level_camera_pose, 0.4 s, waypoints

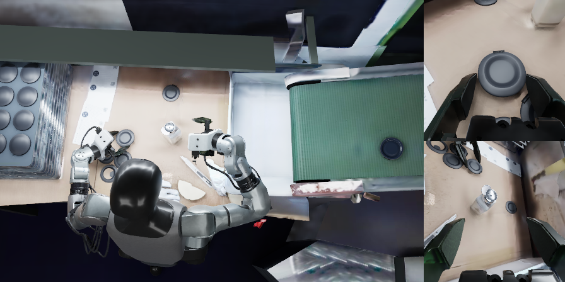R -53 1195 351, -68 62 39, 9 -47 88, 81. L -320 1381 381, 67 53 52, 62 -2 -78, 63. Camera 1399, 0 96 26, 100 0 0
R487799338432562539509453588081 L420845345567553552562498422063

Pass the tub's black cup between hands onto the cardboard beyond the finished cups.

L420849345567553552562499422056
